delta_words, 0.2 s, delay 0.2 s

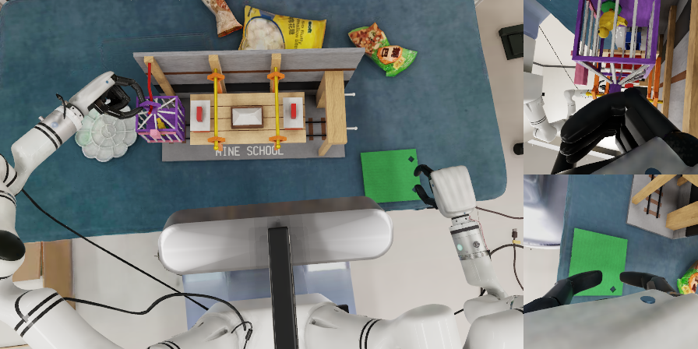R 367 978 135, -42 86 30, -18 -40 90, 20, tips 2 101 116, -13 121 146, -18 70 92, -34 75 80, -51 77 69. L -258 876 285, 91 36 -19, 17 11 98, 7, tips -3 101 110, 16 112 143, 20 69 88, 37 74 78, 53 78 69. Camera 1127, 0 99 15, 100 0 0

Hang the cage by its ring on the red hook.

R right 0 tipaway 0 open 5t500500499i500499500 L right 1 down 9 away 5 tipaway 0 close 7t500500500i500500500
